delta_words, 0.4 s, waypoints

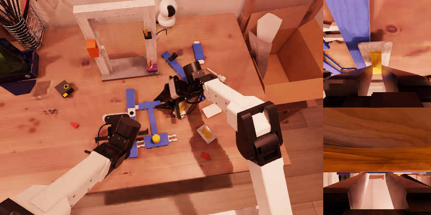R -13 731 341, -86 50 -12, 14 -1 -99, 27. L -136 717 236, -12 77 63, -99 -3 -15, 16. Camera 752, 0 91 40, 100 0 0

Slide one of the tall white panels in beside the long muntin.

R left 8 down 7 near 7 ccw 1 tipright 1 close 27 L right 4 up 5 away 4 tipaway 1 tipright 1 close 15
